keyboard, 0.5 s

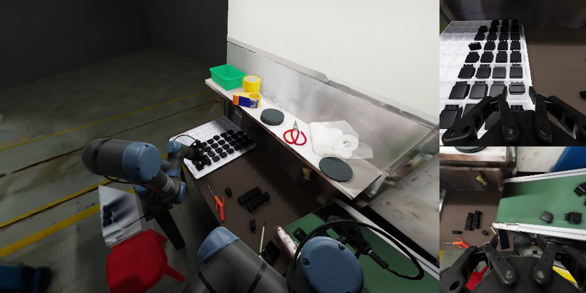R 283 565 122, 41 88 24, 54 -2 -84, 87. L -89 877 740, 53 76 37, 57 0 -82, 52. Camera 972, 0 71 70, 100 0 0

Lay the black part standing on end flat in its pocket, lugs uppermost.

L> d7 f22 w6 x1
